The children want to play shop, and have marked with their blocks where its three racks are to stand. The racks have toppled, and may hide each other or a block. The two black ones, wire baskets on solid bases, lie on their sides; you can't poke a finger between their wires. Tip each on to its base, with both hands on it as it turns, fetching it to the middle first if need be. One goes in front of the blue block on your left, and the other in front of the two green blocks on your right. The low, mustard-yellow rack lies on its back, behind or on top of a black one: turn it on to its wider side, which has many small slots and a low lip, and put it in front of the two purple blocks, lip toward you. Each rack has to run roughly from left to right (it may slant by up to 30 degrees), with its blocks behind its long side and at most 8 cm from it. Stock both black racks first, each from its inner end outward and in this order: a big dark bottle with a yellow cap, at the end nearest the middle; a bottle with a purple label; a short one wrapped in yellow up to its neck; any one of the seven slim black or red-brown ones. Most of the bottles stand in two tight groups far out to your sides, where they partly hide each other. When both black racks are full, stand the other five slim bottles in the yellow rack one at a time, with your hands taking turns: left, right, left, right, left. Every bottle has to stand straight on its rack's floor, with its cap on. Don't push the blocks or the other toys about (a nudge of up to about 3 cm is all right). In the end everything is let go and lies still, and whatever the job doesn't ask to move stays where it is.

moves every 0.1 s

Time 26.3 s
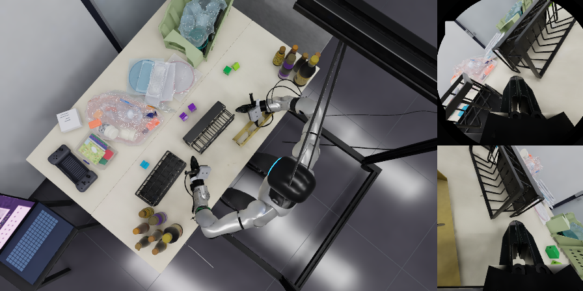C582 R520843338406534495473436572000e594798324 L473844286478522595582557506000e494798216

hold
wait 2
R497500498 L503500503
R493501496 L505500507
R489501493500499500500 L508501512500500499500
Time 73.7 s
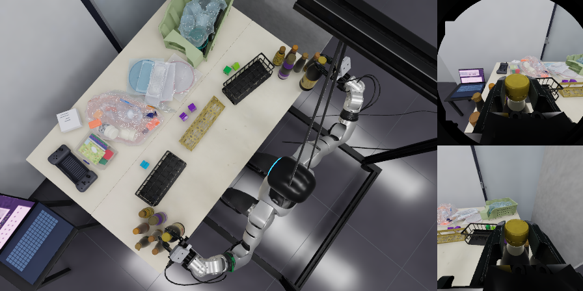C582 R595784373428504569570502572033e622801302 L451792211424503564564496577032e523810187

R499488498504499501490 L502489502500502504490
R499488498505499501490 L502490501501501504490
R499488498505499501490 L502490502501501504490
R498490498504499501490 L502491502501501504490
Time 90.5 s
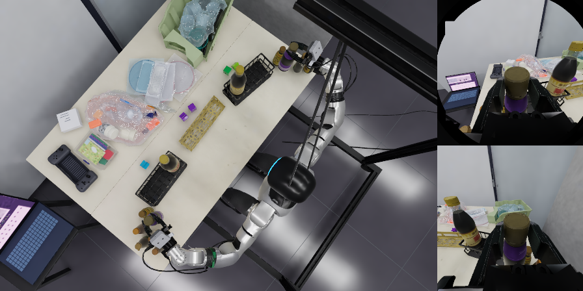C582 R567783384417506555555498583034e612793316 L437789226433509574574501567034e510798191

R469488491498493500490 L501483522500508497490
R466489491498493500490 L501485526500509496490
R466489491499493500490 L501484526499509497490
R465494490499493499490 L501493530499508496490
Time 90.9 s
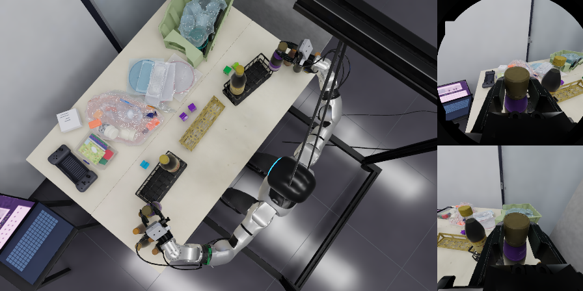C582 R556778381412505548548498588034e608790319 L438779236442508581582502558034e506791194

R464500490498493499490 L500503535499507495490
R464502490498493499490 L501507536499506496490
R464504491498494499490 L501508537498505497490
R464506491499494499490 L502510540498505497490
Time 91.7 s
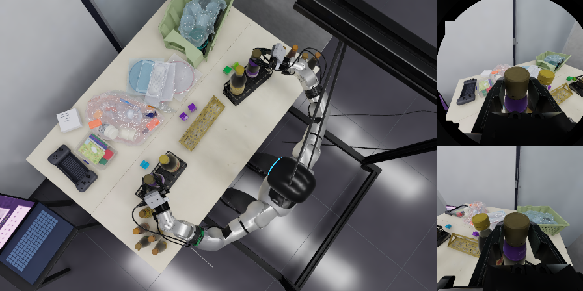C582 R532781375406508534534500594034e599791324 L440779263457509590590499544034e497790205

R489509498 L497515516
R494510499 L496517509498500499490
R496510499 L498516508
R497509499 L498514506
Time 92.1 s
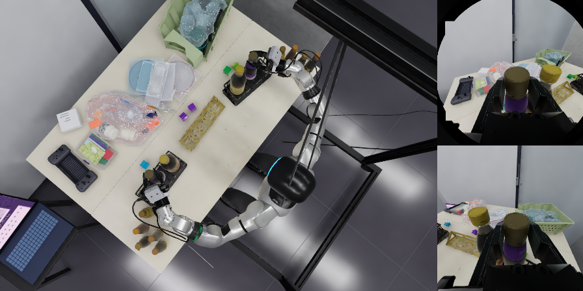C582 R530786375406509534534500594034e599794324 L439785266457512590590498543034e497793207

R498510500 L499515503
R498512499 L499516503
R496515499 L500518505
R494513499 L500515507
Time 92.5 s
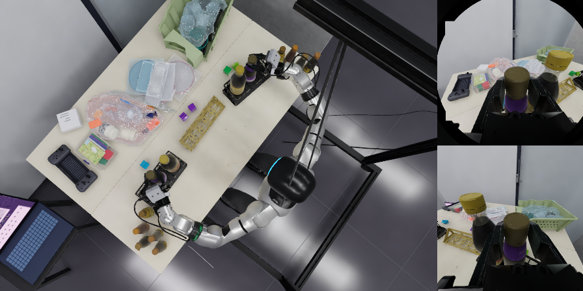C582 R530792375406509534534500594034e599797323 L439792266457513589590498544034e497796206

R494509499502499502490 L501512507
R494507499 L500510507
R494507499 L500508507
R494506500 L500506508
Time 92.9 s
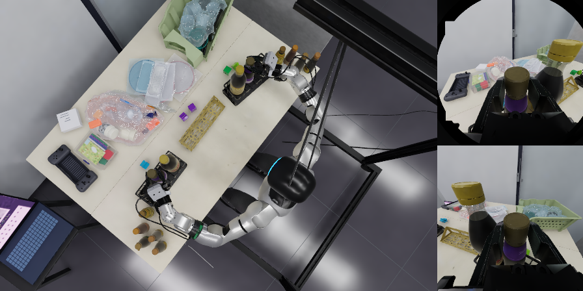C582 R528796374406509533533499594034e598799323 L439796268457512590590498543034e498799207

R495504499 L500507507
R495503500 L500508507
R495502499 L500508507
R494503499 L500507507
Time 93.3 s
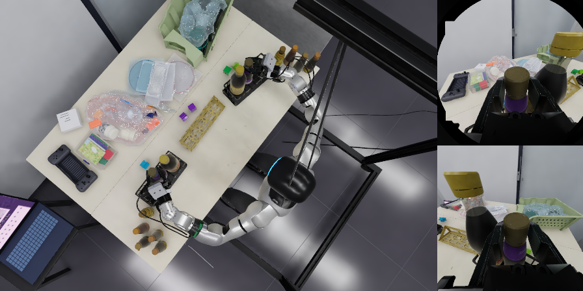C582 R527799374406509533533499594034e597801322 L439798269457512590590499543034e498800207

R495500500 L500505505
R497498500 L500503503
R498498500 L500501503
R497498499 L500500503
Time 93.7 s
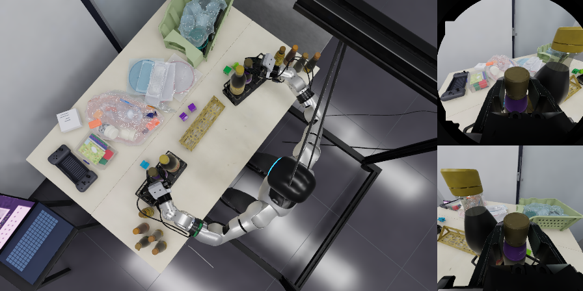C582 R527799374406508534534499594034e597801322 L439799269457512589590499543034e498801207

R497498499 L500500503
R498498499 L501500503
R498498499 L501499503
R499498499 L501499502
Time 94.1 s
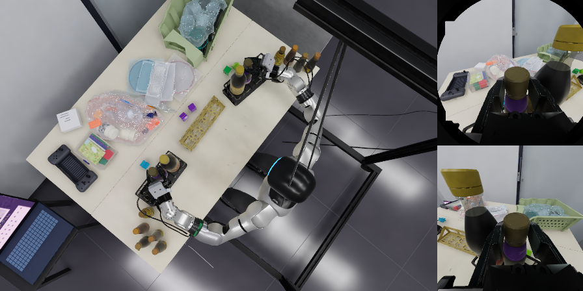C582 R526799374406508533533499594034e597801322 L439800270457512589590499544034e498801208

R499498500 L501498502
L501499502
hold
hold
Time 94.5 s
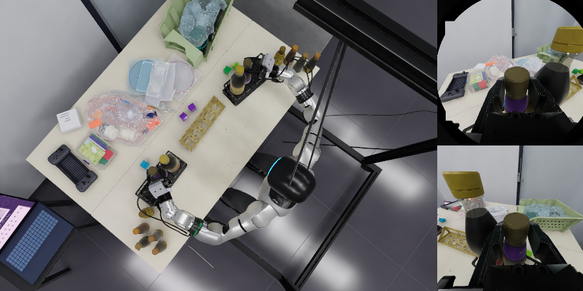C582 R526798374406507533533499594034e597801323 L439799270457512590590499543034e498801208

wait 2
R501504500 L500504499
R502507499500500501490 L500507499
R502506500 L500507499
R501505500 L500504499
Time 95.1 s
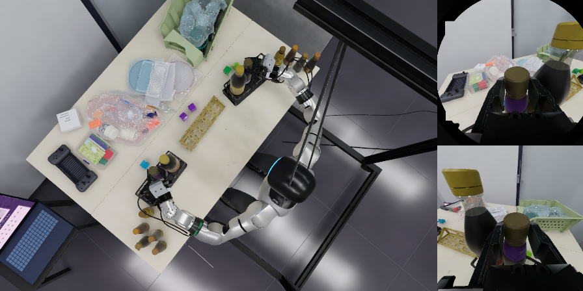C582 R526799374406505534534499594034e597802322 L439800270457511590590499543034e498802208

R500505500499500499514 L500504499500500500514
R501505500499500499509 L500504499500500499510
R501505500499500499507 L500504498499500499507
R501510500497500497500 L500511498497500496500
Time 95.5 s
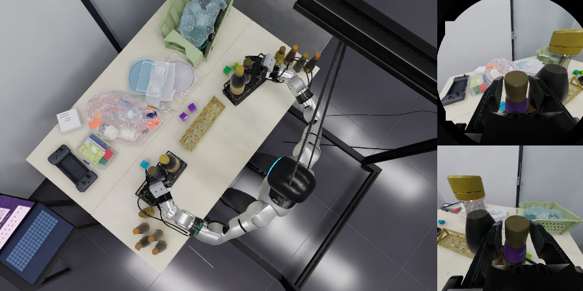C582 R526797374406504534533498594043e597802322 L439799271457508590590501543043e498802208

R501510500497500498500 L500510498498500497500
R500508500498500498500 L499508498
R503502498 L500503496
R505498497 L502498495
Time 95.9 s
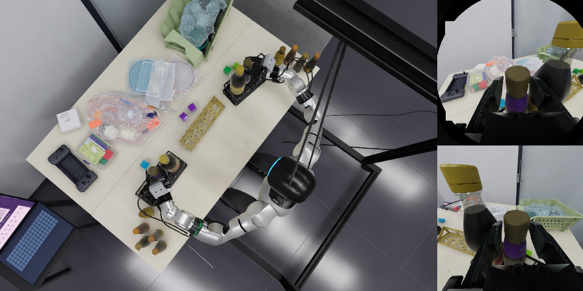C582 R527800374406507534534499594043e598802322 L439801270457511590590500543043e498801207

R511489495 L505490490
R515478493 L508481487
R519478493500502501505 L509480484501499500515
R521479494500505501505 L509482482501497499515
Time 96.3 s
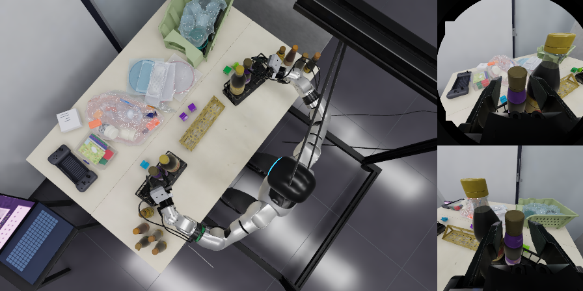C582 R533796373407508535535499594045e603800320 L441797264456513589590500544052e500799203

R524487497499511501500 L505489480501492499509
R525493500499516502500 L501495479501487500500
R527497503500519502500 L498501478501483500500
R528498504500521502500 L497502476500481501500
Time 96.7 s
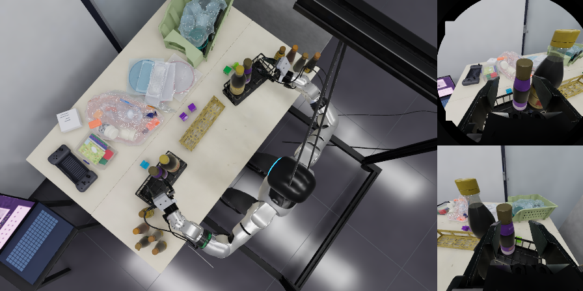C582 R543796373416510553553501585047e610801315 L441798256442515580581500559057e505800197

R529500505500522501500 L496502476500480501500
R529501505500522500500 L495505475500479501500
R527504507500522500500 L495508473500479500500
R525507508499523500500 L494511471500479500500
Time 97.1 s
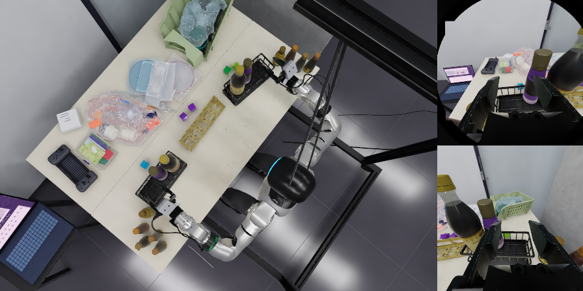C582 R552798376433511573574502567047e613805311 L439802247424517562563501577057e510803193

R520512510499522499500 L494516469500479500500
R516515510499521499500 L493520467501479500500
R510513507499515499500 L495515475500485500500
R509514508499515498500 L494513474500486501500
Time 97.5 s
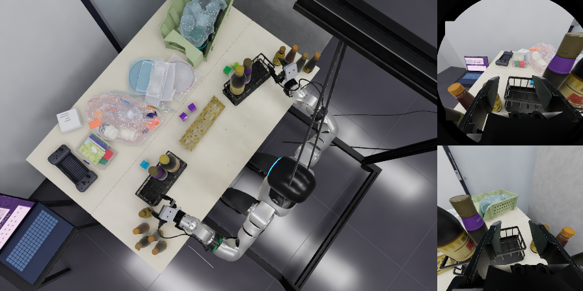C582 R557803379451513586587503549047e612809310 L438809238413518545545499589057e514808192

R510515509499517498500 L493517471500485501500
R508513508499514498500 L494517474500486500500
R510516508498516498500 L491517475499486500500
R513518510498519498500 L489522474499485499500
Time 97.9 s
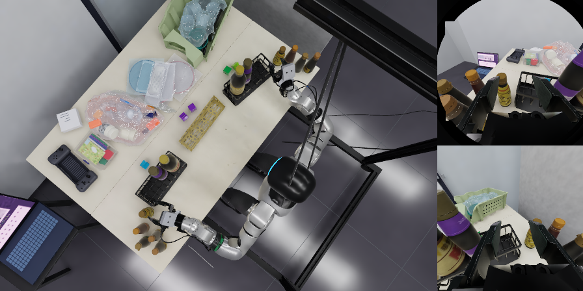C582 R560807382468515594595503532047e608812311 L435815229407519530530498595057e516812193

R515521512498523498500 L488520479499488499500
R515522513498524497500 L489513487499492501500
R515522512498524497500 L493507493499496501500
R514521511498522497500 L497504496
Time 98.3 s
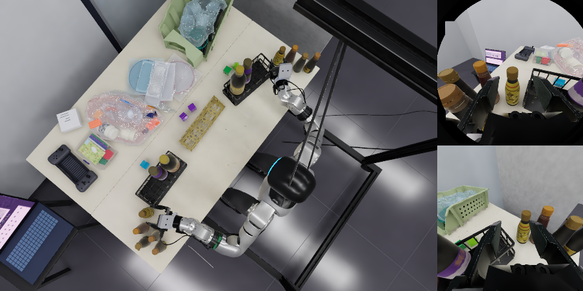C582 R565814386495519598600503504047e600816312 L432820225404519522522498598057e516814195

R511515507499515497500 L500502498
R508511507500511498500
R507509507500509498500
R505508507500509499500
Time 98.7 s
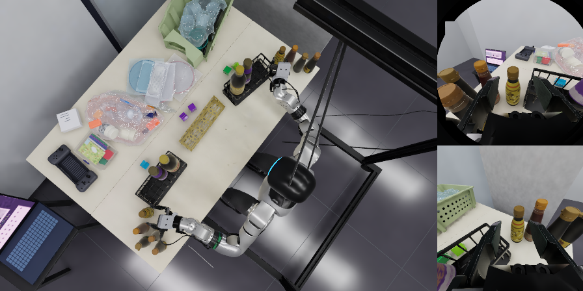C582 R568819389510520597599501490047e595818313 L432820225404519521521498598057e516814195

R505507506500508498500
R503505504500506498500
R502504504500504498500
R501503505501503499500
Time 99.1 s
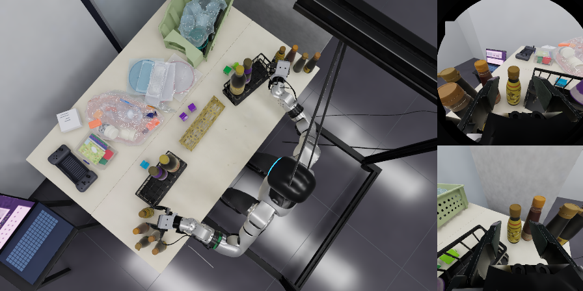C582 R569821391517521596598500482047e593818314 L432820225404519521521499598057e516814195

R501503506
R500501505
R499500502
R497498500
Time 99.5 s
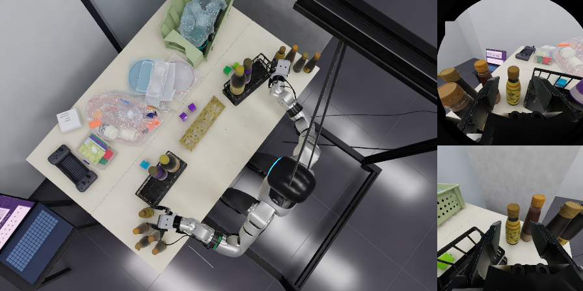C582 R570822392519522596598500480047e592818314 L432820225404519521521499598057e516814195

R497497500
R497498500
R497498500
R498498500
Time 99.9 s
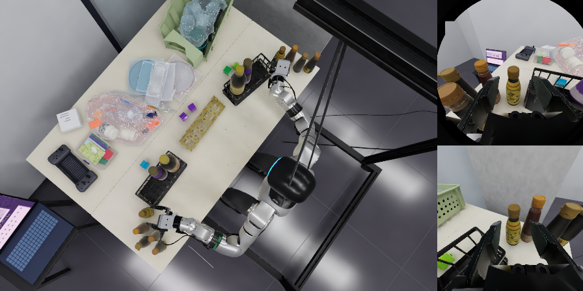C582 R570822392519521596598500481047e592818314 L432820225404519521521499598057e516814195

R499499500
R499499500
hold
R501500506500501500500 L494502500
R503501512 L488504501
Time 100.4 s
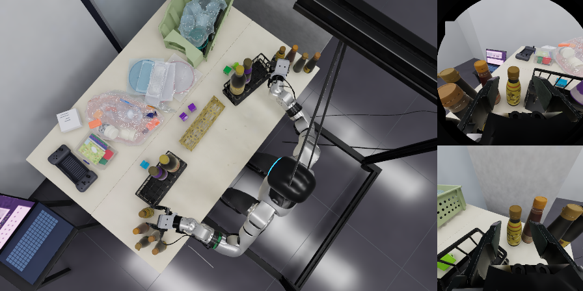C582 R570821393519520596598500481047e591817315 L431820225404519521521499598057e515814195

R506504521 L479507502
R508505525 L475509503
R508505523 L477510502
R507506519 L481509501
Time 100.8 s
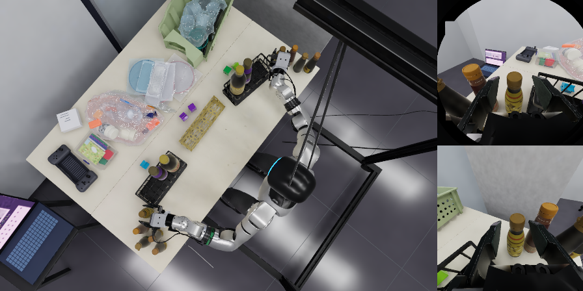C582 R571822401519520596598500480047e588814318 L424823226404519521521498598057e510814200

R506505513 L487507501
R505503509 L491504501
R503501505500500499460 L495502500499500500460
R501500503500500499460 L498501501499501500460
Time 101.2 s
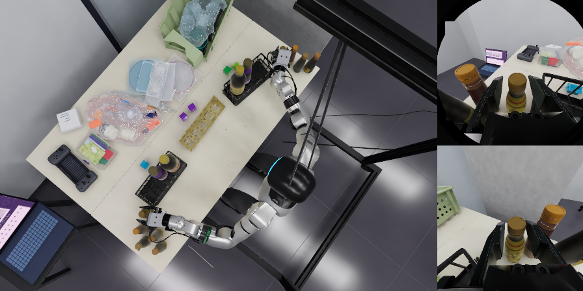C582 R572823404520521596598500480030e586813319 L421825226404519520520499598035e508814202

R500499501500500499466 L499499502500501500460
R500499500500500499475 L499498502500501500475
R500499500500500500475 L499498501500500500476
R500499500500500500475 L499498501500500500476
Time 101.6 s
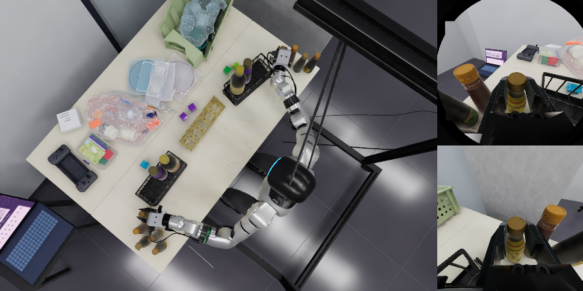C582 R572823404520521596598499480026e586813319 L421825226404520520521500598025e508814202

R500497500 L499496501
R500495500 L499494501
R499489500 L499487501
R498482500 L499480501
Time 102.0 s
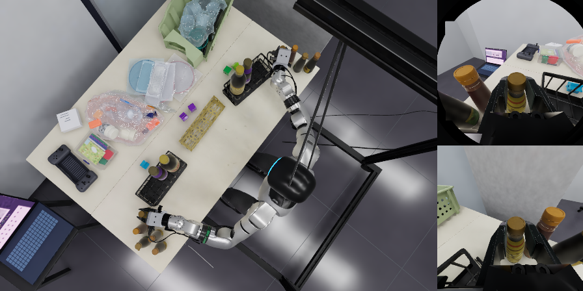C582 R572822404519521596598498481026e586812320 L421824226404521520521501598025e508813202

R497482501 L498477501
R496484501 L497478501
R498489501 L498485501
R499493500 L499490500
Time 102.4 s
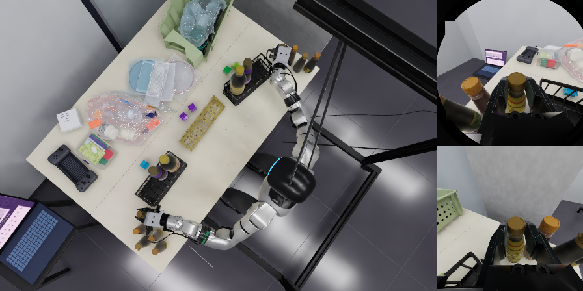C582 R571818404519521596598498481026e586811321 L420820227404521521521501598025e506811202

R500495500 L499493500
R500496501 L499492500
R500496501 L499492500
R501497501 L499493500
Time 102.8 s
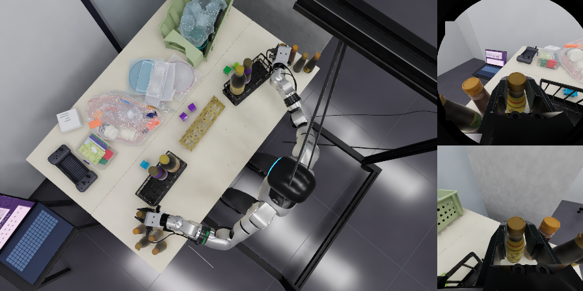C582 R571818404519521596598498481026e586810321 L420819227404521520521500598025e506811202

R501497501 L499494500
R501498500 L500496500
L500497500
L500498500
